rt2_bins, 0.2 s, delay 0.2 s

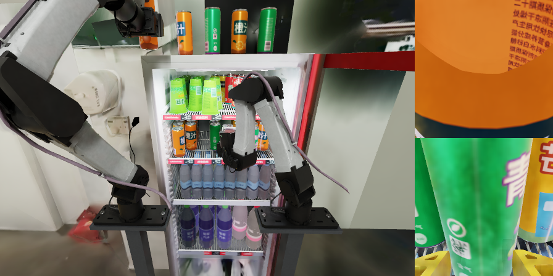R 387 -66 58, 98 -2 -19, -3 -100 -1, 37. L 236 199 508, 97 -4 -23, -4 -100 -1, 55. Camera -413 -2 428, 92 3 -38, 3 -100 -1

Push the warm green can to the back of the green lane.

0 144 128 128 129 128 128 156 124 127 117 127 127 128 216
